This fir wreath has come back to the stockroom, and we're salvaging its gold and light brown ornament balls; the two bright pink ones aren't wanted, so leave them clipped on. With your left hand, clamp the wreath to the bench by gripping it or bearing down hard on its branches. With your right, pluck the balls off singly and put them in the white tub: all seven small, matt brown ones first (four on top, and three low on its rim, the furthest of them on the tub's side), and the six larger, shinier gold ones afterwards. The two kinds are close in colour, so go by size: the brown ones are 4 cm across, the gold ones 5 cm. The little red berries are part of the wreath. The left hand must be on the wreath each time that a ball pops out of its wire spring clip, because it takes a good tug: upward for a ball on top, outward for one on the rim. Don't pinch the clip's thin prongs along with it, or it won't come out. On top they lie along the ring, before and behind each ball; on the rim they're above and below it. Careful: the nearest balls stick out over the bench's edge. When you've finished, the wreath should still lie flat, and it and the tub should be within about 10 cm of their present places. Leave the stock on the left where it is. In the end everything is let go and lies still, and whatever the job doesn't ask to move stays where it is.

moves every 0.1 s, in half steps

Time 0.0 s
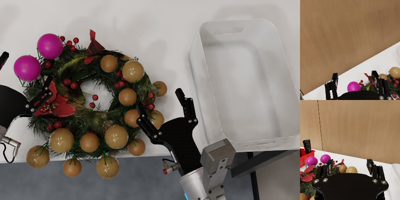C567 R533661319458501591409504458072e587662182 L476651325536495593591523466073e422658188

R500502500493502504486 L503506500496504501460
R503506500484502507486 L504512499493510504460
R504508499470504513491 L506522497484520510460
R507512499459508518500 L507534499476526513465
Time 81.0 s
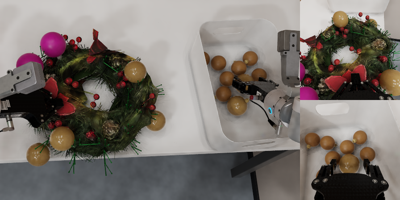C567 R596701351496577564400499494059e604630230 L489692324577557529533503406001e426635228

R484418493504504504500 L476546482491498508506
R476392487506506506500 L475546483491498508506
R446394474507504507508 L476546482491498508506
R424414460507504507508 L476546482491496508505
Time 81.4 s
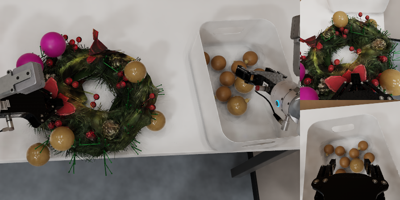C567 R589682347496574567400495499063e610630224 L489692324577557529533503406001e426635228

R400456447507504507506e497548460 L475546483491496508505
R391484442507504507500e482560462 L476548482491498508506
R380508433504504510500 L476546482490498507506
R381512435504504510500 L476546482490498507506
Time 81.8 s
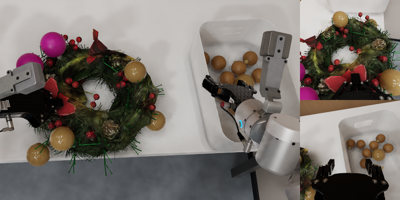C567 R571678337496571570400491503067e608638218 L489692324577557529533503406001e426635228

R381512435504504510500 L476546482491496508505
R383510436504504510500 L476546482491496508505
R380510436503502508500 L476546482491498508506
R381510437504504507500 L476546482489498508506
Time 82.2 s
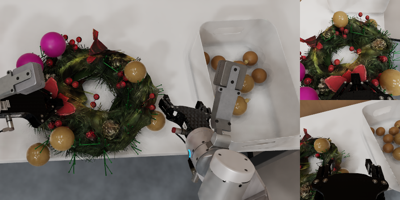C567 R546679324495568573402485508067e599649213 L489692324577557529533503406001e426635228

R380508436506504508500 L476546482489498508506
R379510435504504510500 L475546483491496508505
R381510435504504510500e419550473 L475546483491496508505
R380510433504504510500e412548469 L476548482491496508506
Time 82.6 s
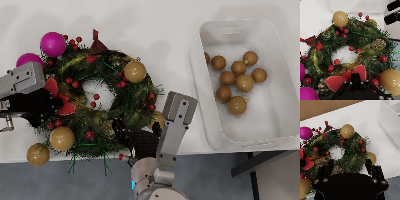C567 R523680312495564577403479512067e585657210 L489692324577557528533503406001e427635228

R379514432501504510500 L476548482491498508506
R380512433501502510500 L476546482491498508505
R383510436503504508500 L476546482491496508505
R384512435504504507500e403524456 L476546482491496508506
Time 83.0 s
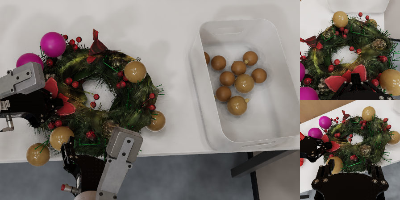C567 R500681299495560580405473515067e569663205 L489692324577557529533503406001e426635228

R381524440503504508500e401518452 L476546482491498508506
R381540443500504511500 L476546482490498507505
R412564474501504507500 L476546482490498507506
R439584501503504506500 L475546483490496510506
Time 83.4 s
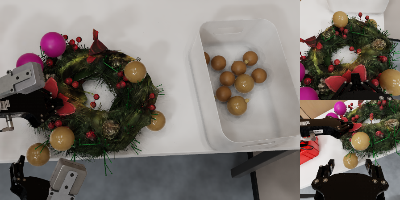C567 R480691292494558581408466517067e554665199 L489692324577557528533503406001e427635228

R476572513 L476546482491496508505
R491546511500502500500 L476546482491498508506
R499516510 L476546482491498508506
R500504506 L476546482491498508505
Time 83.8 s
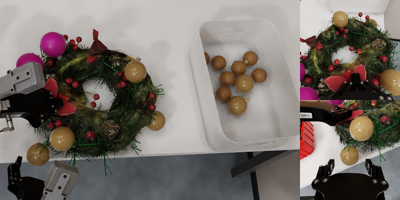C567 R478699294495558581408465519067e551664199 L489692324577557529533503406001e426635228

L476546482491498508505
L475546483491496508506
L475546483491496508506
L476546482491498508505
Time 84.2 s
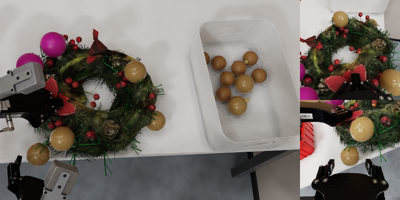C567 R478699294495558581408465519067e551664199 L489692324577557529533503406001e426635228

L476546482491498508505
L476546482491498508506
L476546482491498508506
R501510513 L476546482491498508505
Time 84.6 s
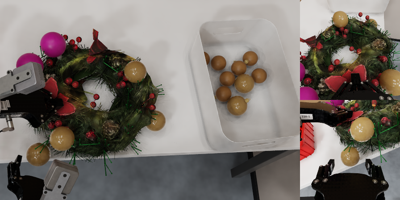C567 R478699295494557582408465518067e551664200 L489692324577557529533503406001e426635228

R500518525501498499500 L476546482491498508505
R501522530 L475546483491498508506
R500520528 L475546483491498508506
R501514521e503490531 L476546482489496508505
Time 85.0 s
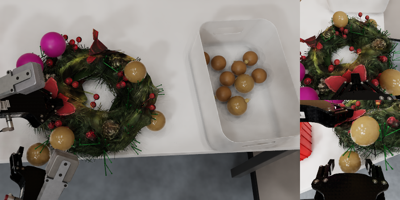C567 R478702299494557582408465517067e550663202 L489692324577557529533503405001e426635228

R500510514e507492533 L476546482490496510505
R501502510503500497460 L476546482491496508506
R501502501501500499460 L476546482491498508506
R501502499499500499460 L476546482491498508506
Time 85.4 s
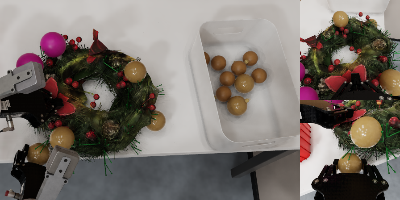C567 R477703301495557582408465518048e550662206 L489692324577557529533503406001e426635228

R501502499499500499460 L476546482491498508506
R501502499500500500460 L476546482491498508505
R501502499500500500460 L476546482491498508505
R490498487 L476546482491498508506
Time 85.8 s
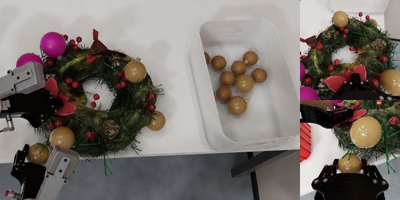C567 R478703301495557582408466518048e550662206 L489692324577557529533503406001e426635228

R477496474 L475546483491498508506
R465468453496494496490 L475546483491498508506
R456442436490488493490e492498500 L476546482491496508505
R490408467492486491490e514498514 L476546482491496508505
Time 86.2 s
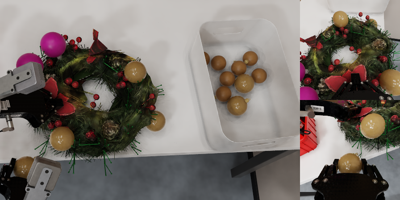C567 R473698293495560580406470517048e549662205 L489692324577557529533503406001e426635228

R527388501493484490490 L476546482491498508506
R576406528493486490490 L476546482490498507506
R600432538492486489490 L476546482490498507506
R620462544490488487490 L476546484491496508506
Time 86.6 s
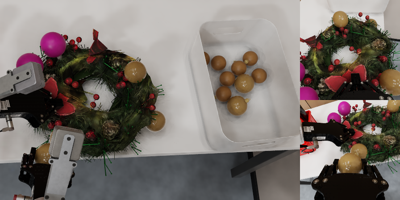C567 R484681295491567574402480506048e558662210 L489692324577557528533503406001e426635228

R622480543490488490490 L476546484491496508505
R629492544492488486490 L476546482491496508505
R629492544492488486490e564494499 L476546482491498508506
R626490544492488486490e558492499 L476546482491498508506
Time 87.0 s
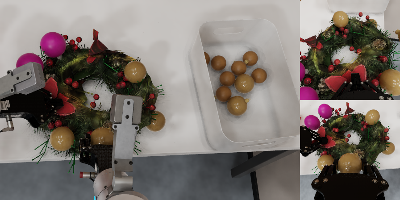C567 R509679303490573567401489497048e572660211 L489692324577557529533503406001e426635228

R626496541490488487490 L476546482490498507506
R629494544490488487490 L476546482490496507506
R630492546492488486490 L476546484491496508506
R630492546490488484490e600438533 L476546482491496508506
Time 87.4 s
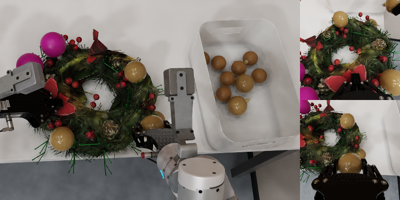C567 R535679311489581558401498485048e589654214 L489692324577557529533503406001e426635228

R631494544490488484490e605424534 L476546482491496508506
R637490547492488483490 L476546482491498508506
R633494543490488484490 L476546482490498507506
R630494543490488484490e582396526 L476546482490498507506
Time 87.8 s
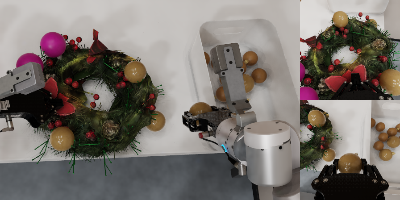C567 R560679320491586551404505474048e606638220 L489692324577557529533503406001e426635228

R631494541489488483490e578380527 L477546483491496508505
R633490543490488482490 L476546484491496508505
R623488541490488484490 L476546482491498508506
R586492527493494490490 L476546482491498508506
